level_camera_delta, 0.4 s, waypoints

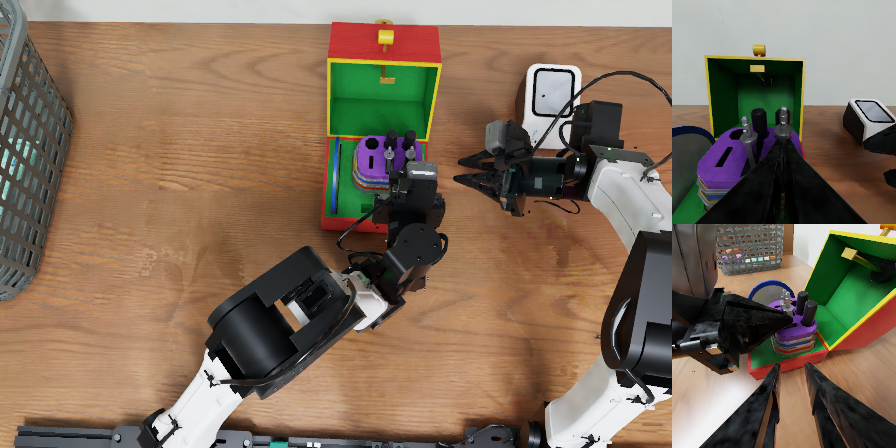R 187 764 366, -87 42 27, 30 1 95, 26. L 106 774 385, 8 5 100, 100 -1 -8, 5. Camera 893, -1 94 35, 100 1 0

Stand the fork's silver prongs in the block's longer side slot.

R500500500500500500501 L500500500500499500513
